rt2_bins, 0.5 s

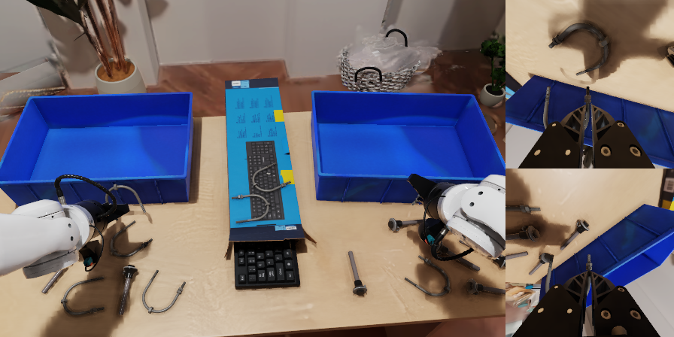R 550 -358 123, 65 -5 -76, 49 79 37, 5. L 549 299 72, 68 -4 -73, -18 96 -21, 5. Camera 81 -5 796, 62 0 -78, 0 -100 0

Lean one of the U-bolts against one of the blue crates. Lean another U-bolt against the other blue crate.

0 136 126 103 82 134 185 255 140 145 123 162 109 107 255
